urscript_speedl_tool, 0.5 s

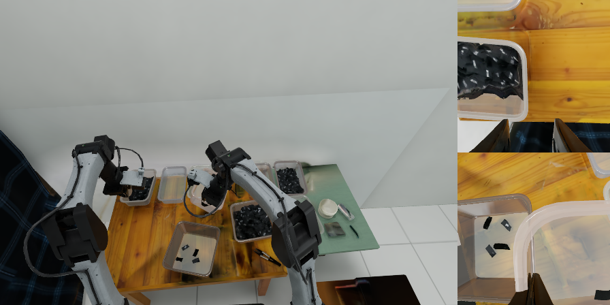R -104 699 414, -53 84 -9, 23 24 94, 2. L -403 727 485, 6 99 11, 5 10 -99, 32. Camera 887, -2 74 68, 100 3 0

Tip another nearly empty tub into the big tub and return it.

speedl(in_tool([0.074, -0.121, -0.005, 0.20, 0.49, 0.27]), a=5) # right
rq_move(255) # right
speedl(in_tool([0.000, 0.000, 0.000, 0.00, 0.00, 0.00]), a=5) # left
rq_move(172) # left
